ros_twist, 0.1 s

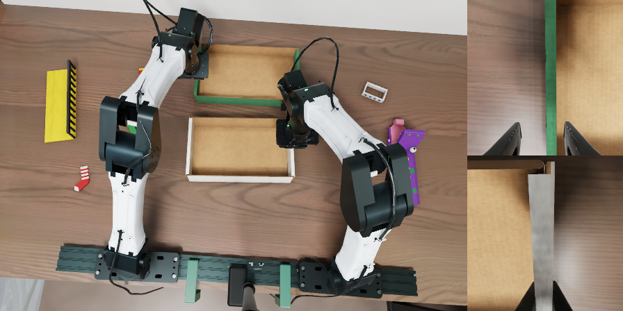R 337 -121 52, -3 0 -100, 5 -100 0, 9. L 531 162 75, 36 0 -93, 2 -100 1, 30. Camera 10 23 925, 31 1 -95, 6 -100 1

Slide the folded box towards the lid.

right_twist: {linear: {x: 0.000, y: 0.000, z: 0.000}, angular: {x: 0.00, y: 0.00, z: 0.00}}
right_gripper: {position: 0.000}
left_twist: {linear: {x: 0.002, y: -0.004, z: 0.006}, angular: {x: 0.00, y: -0.01, z: -0.03}}
left_gripper: {position: 0.030}
